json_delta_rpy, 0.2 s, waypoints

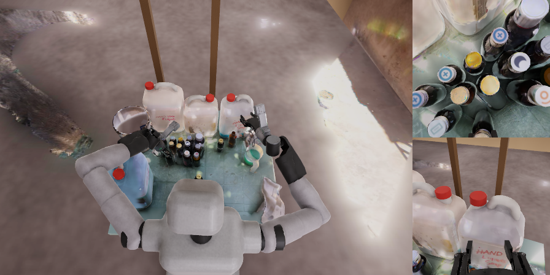R 608 -215 336, 88 32 -35, 34 -94 0, 49. L 503 212 106, 20 -14 -97, -59 -81 0, 28. Camera -166 -13 1310, 55 0 -84, 2 -100 1

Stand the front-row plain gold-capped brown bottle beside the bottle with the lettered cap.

{"right": {"rotation": {"roll": -0.1, "pitch": 0.1, "yaw": 0.0}, "grip": 0.70}, "left": {"position": {"x": -1.5, "y": -0.5, "z": 4.5}, "grip": 0.00}}
